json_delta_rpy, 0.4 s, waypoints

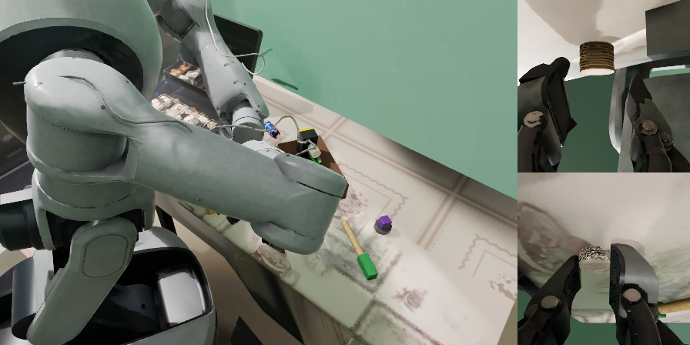R 309 -205 12, 18 -30 -94, 86 50 1, 22. L 155 80 35, -61 21 -76, -34 -94 2, 41. Camera 70 -662 844, 24 63 -74, 93 -36 0

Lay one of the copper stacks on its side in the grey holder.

{"right": {"position": {"x": -0.2, "y": -0.7, "z": -0.1}, "rotation": {"roll": -0.2, "pitch": 0.5, "yaw": 0.0}, "grip": 0.07}, "left": {"position": {"x": 2.5, "y": 2.9, "z": -17.0}, "rotation": {"roll": 0.6, "pitch": -0.8, "yaw": 0.0}, "grip": 0.35}}
